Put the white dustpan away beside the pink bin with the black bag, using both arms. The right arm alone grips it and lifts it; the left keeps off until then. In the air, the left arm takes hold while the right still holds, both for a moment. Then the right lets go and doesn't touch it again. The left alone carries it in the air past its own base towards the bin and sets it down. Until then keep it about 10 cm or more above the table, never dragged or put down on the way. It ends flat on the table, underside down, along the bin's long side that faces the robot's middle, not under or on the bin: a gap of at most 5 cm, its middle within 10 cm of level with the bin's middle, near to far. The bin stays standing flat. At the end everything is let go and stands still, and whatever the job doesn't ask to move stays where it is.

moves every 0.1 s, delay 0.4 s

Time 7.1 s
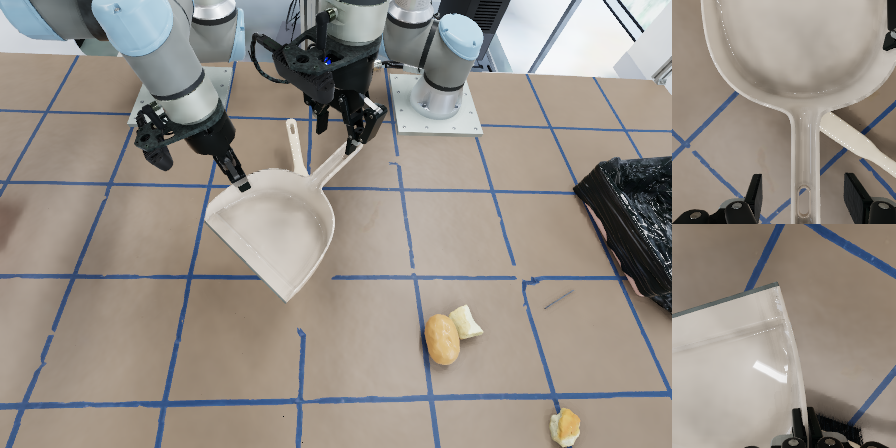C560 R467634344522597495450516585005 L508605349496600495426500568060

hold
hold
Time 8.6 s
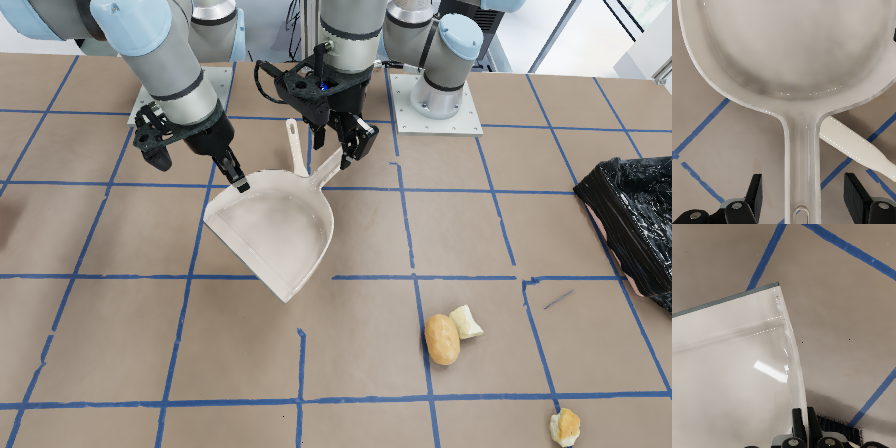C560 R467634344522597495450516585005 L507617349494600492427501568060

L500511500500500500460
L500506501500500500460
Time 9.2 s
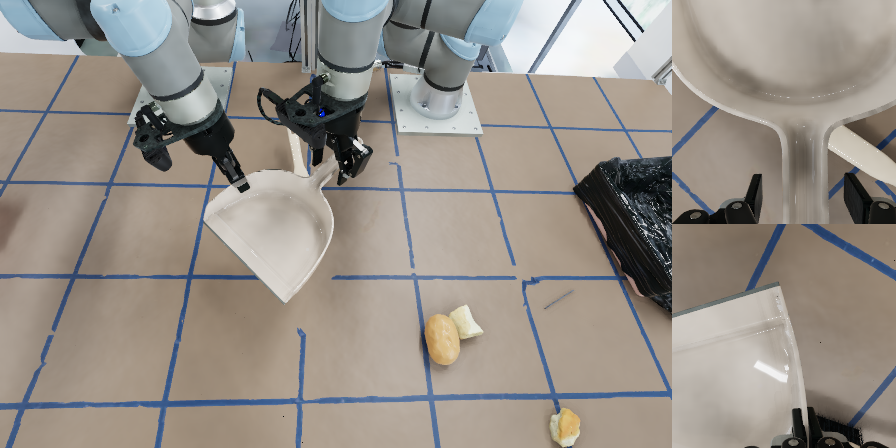C560 R467634344522597495450516585005 L506627349494600492427501568053

L500501501500500500470
hold
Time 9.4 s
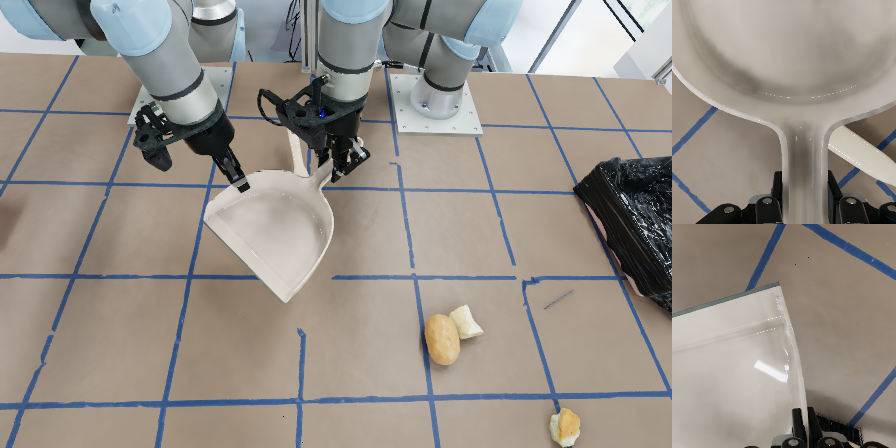C560 R467634344522597495450516585005 L506627349494599492427501568030

hold
hold
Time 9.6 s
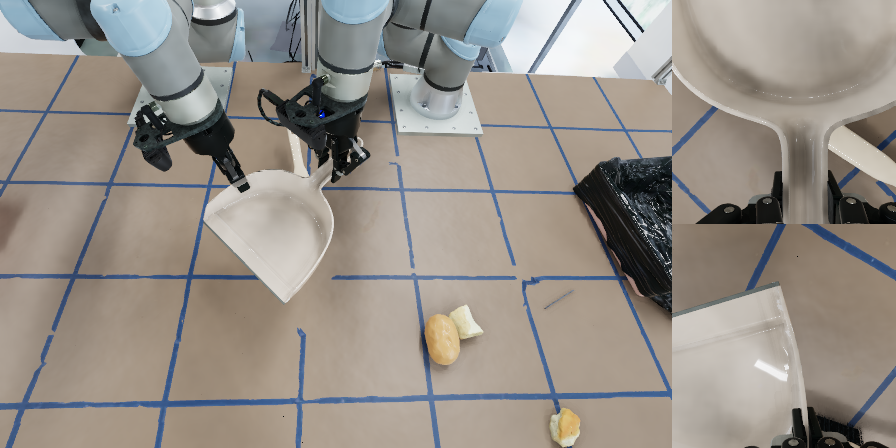C560 R467634344522597495450516585005 L506627349494599492427501568030

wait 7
R500500500500500500540
R500500500500500500540
R500500500500500500540
R500500500500500500540
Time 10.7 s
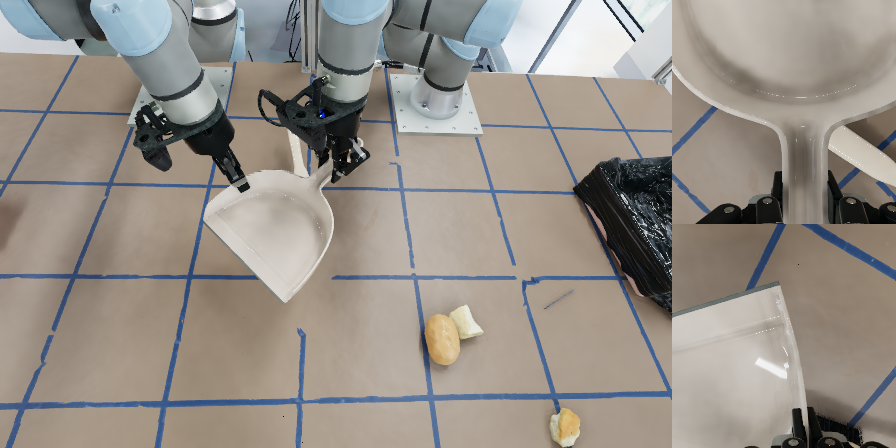C560 R467634344522597495450516585005 L506627349494599492427501568030

R500500500500500500530
R500500500500500500515
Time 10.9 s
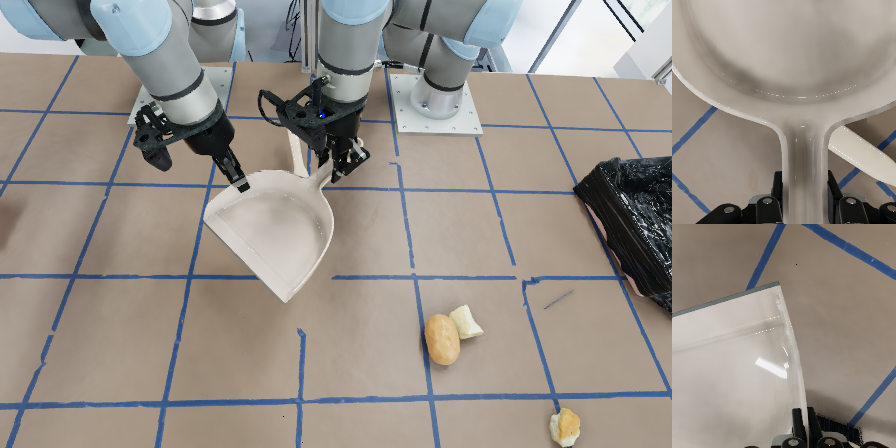C560 R467634344522597495450516585005 L506627349494599492427501568030

hold
hold
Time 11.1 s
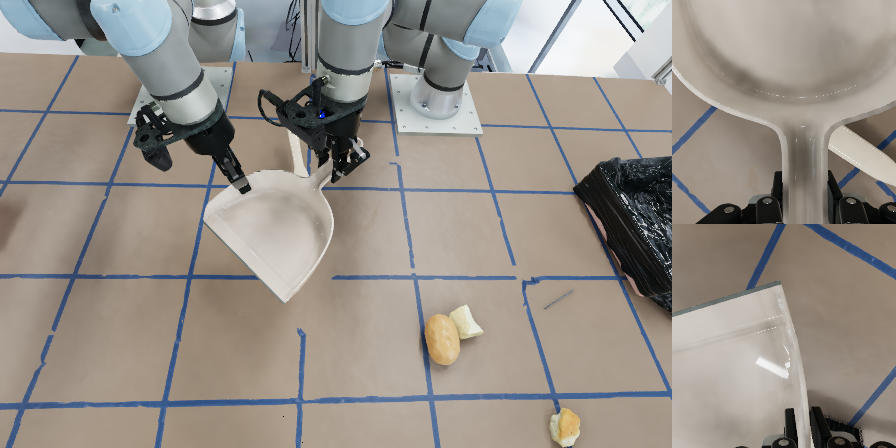C560 R467634344522597495450516585022 L506627349494599492427501568030

hold
hold
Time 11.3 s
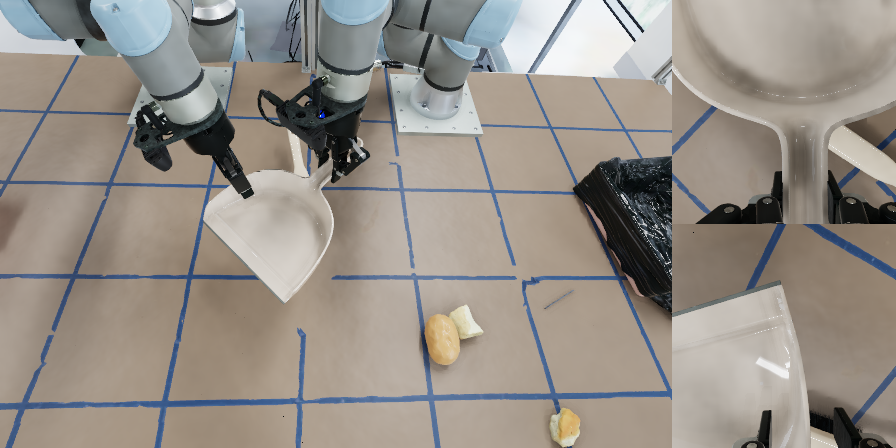C560 R467634344522597495450516585045 L506627349494599492427501568030

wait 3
R498492501
R496484501
R492468502
R489455502
R480443502
R472434503
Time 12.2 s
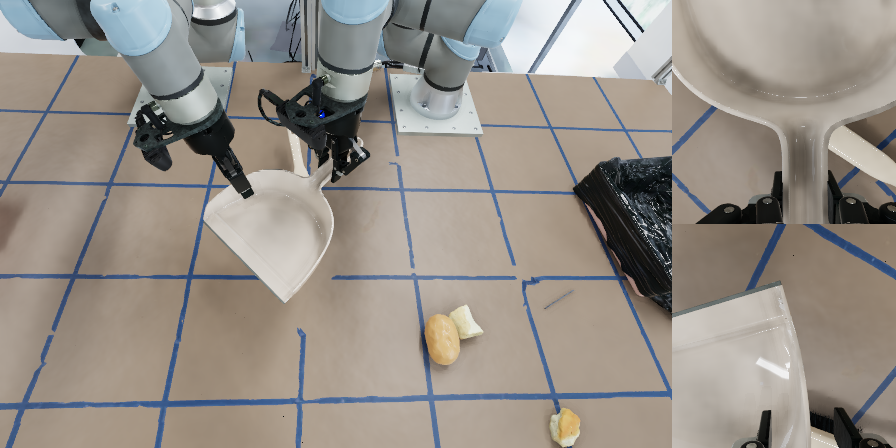C560 R467633344522597495450516585045 L506627349494599492427501568030

R461438502 L511501501500498500490
R452444502 L523501503501495500490
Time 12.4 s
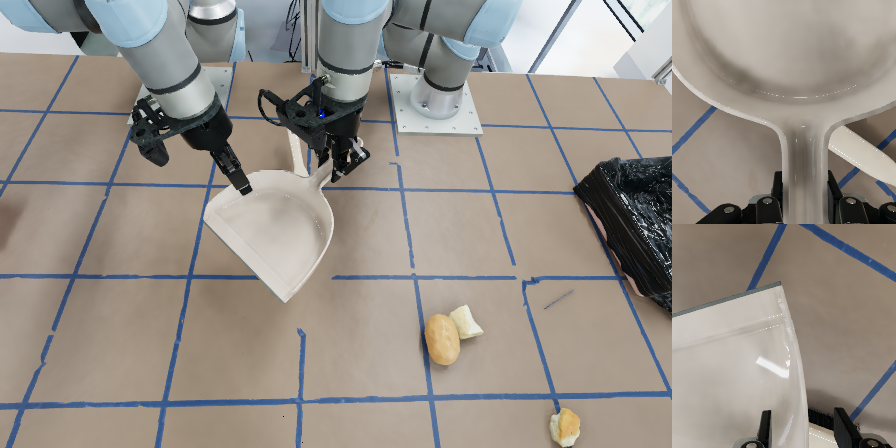C560 R466630344522597495450516585045 L506627349494599492427501568030

R452456501 L545501507501491500490
R454465500 L564501510501488500490
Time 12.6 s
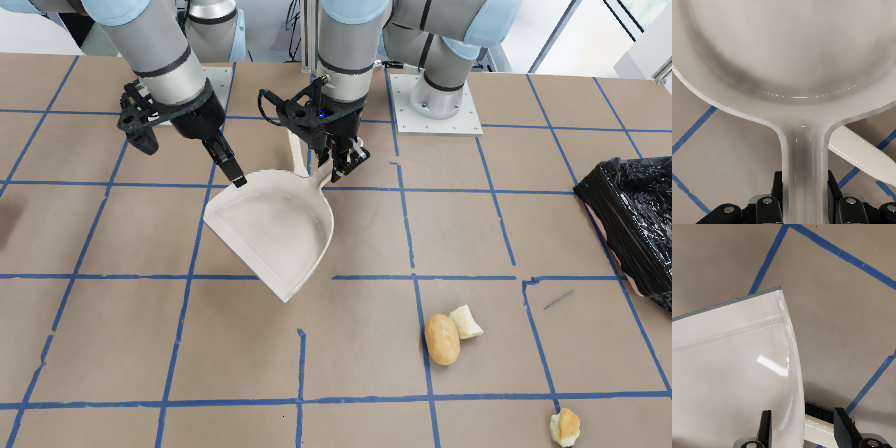C560 R464624344522597495450516585045 L506627349494599492427501568030

R466477500 L583501513501484500490
R477486500 L597502516500482500490
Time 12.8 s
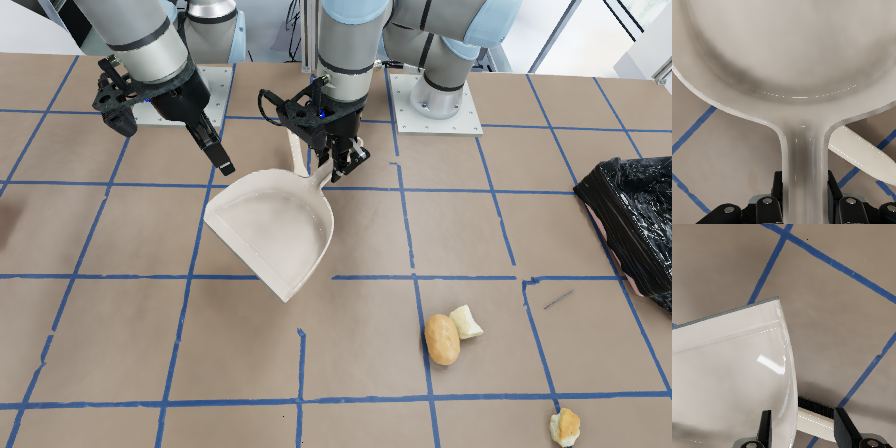C560 R460616344522597495450516585045 L507627350494600492427501568030

R487493500 L606502518500480500490
R493497500 L610502519500479500490
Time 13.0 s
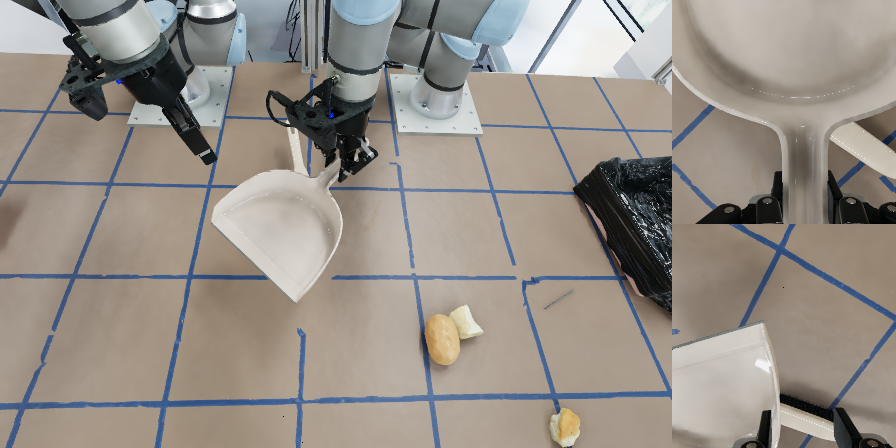C560 R454610344522597495450516585045 L511627350494600492425501566030

R497498500 L613502520501478500490
L613502520501478500490
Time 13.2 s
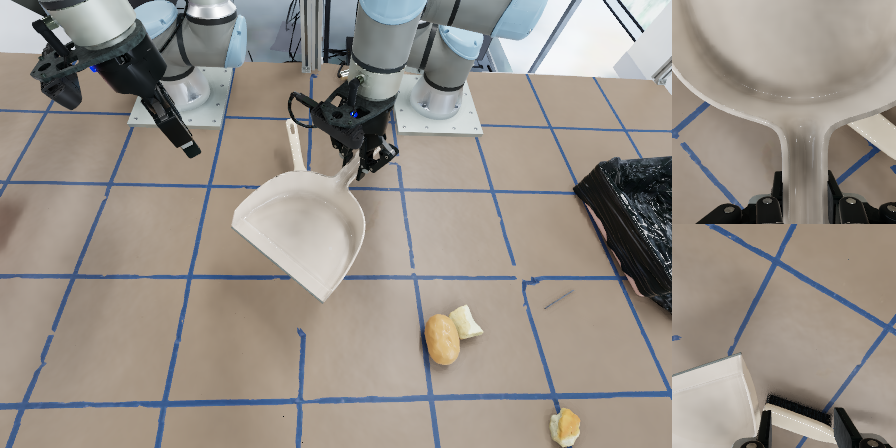C560 R450607344522597495450516585045 L520627352495600492421501561030

L614503520501478500490
L614503521501478500490
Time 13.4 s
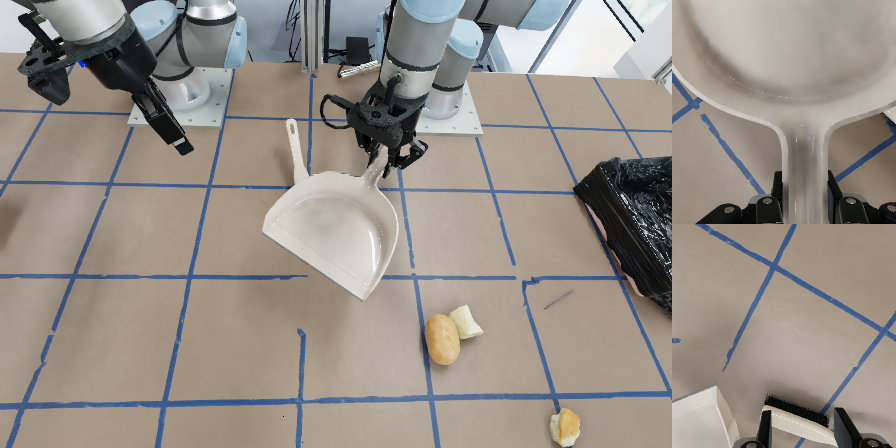C560 R448606344522597495450516585045 L533628354495600492416501555030

L614503521501478500490
L614502521501478500490
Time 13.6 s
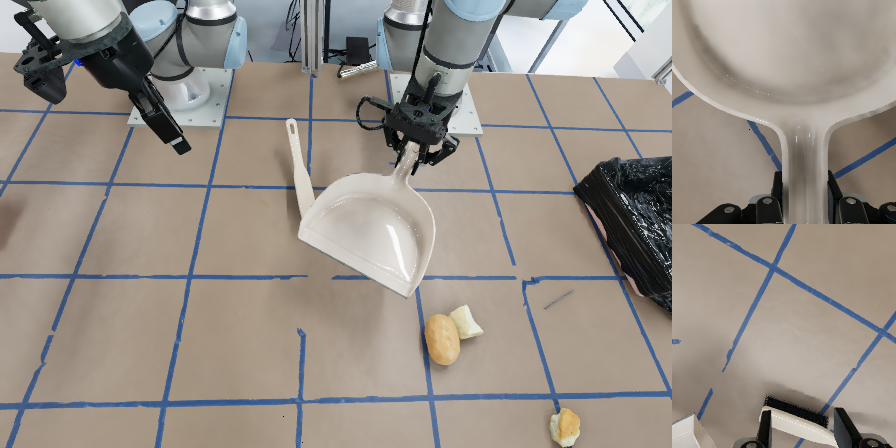C560 R447606344522597495450516585045 L546628356496600492412501547030

L614502521501478500490
L614502521501478500490
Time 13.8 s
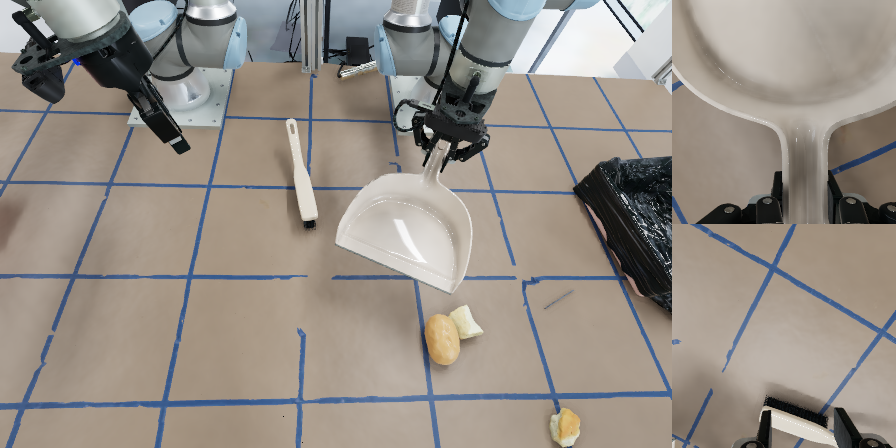C560 R447605344522597495450516585045 L560628358497600492408500539030

L615502521501478500490
L615502521501478500490
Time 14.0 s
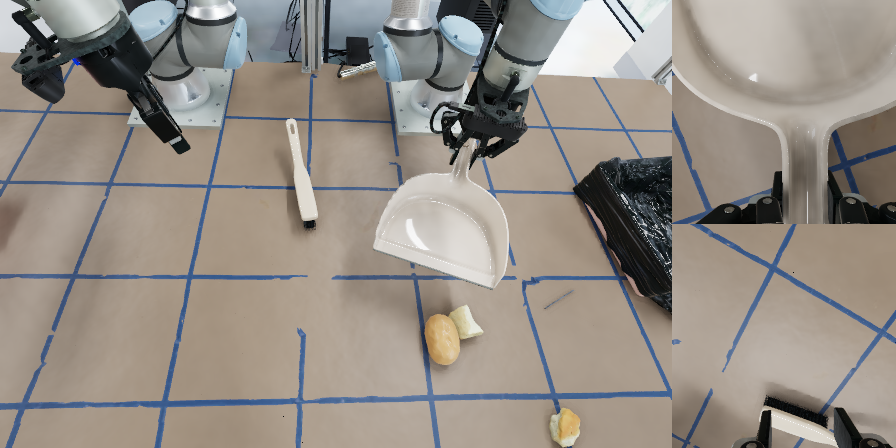C560 R447605344522597495450516585045 L574628360498600492405500530030

L610502520500479500490
L605502519500480500490
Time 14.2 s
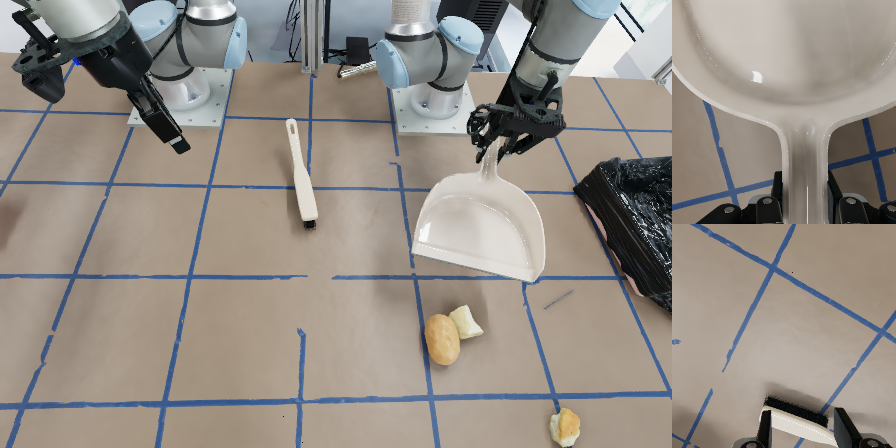C560 R447605344522597495450516585045 L588628363499600492402500521030

L590501516500483500490
L576501514500485500490
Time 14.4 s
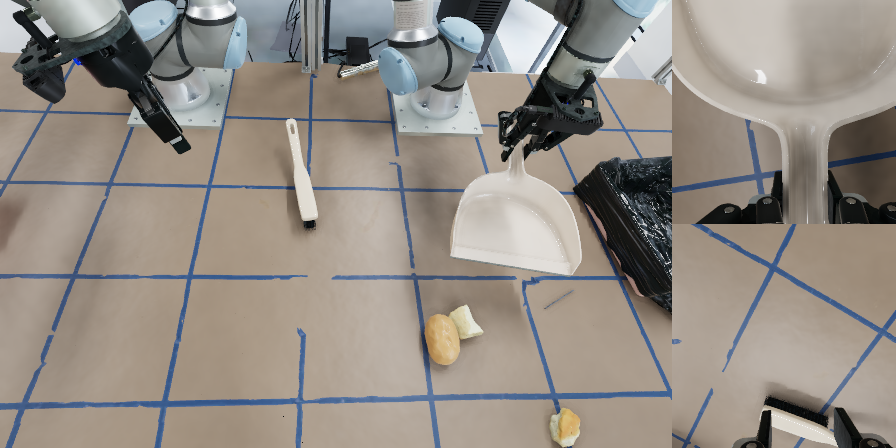C560 R447605344522597495450516585045 L601629365499600492401500512030

L553500510500490500490
L534500506500493500490
